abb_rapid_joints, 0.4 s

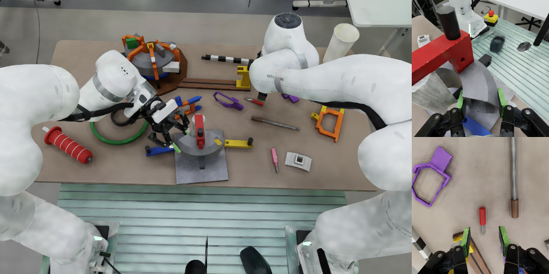R joints 4 1 20 -129 0 132 135, 487 -200 80, 1 1 -100, -95 33 0, 44. L joints -22 -3 -2 -141 -59 102 142, 271 63 111, -55 -67 -50, -77 64 0, 51. Camera -150 0 1036, 44 0 -90, 2 -100 1
T_ROB_R: MoveAbsJ [3.6,1.2,19.9,-128.9,-0.2,131.7,134.6], vmax, fine, tool0;
T_ROB_R: g_MoveTo 44.0;
T_ROB_L: MoveAbsJ [-21.5,-3.1,-2.1,-140.6,-59.3,102.2,141.9], vmax, fine, tool0;
T_ROB_L: g_MoveTo 51.4;

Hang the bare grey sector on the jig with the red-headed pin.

T_ROB_R: MoveAbsJ [3.3,2.0,19.7,-128.7,-0.9,131.6,136.5], vmax, fine, tool0;
T_ROB_R: g_MoveTo 44.4;
T_ROB_L: g_MoveTo 11.7;
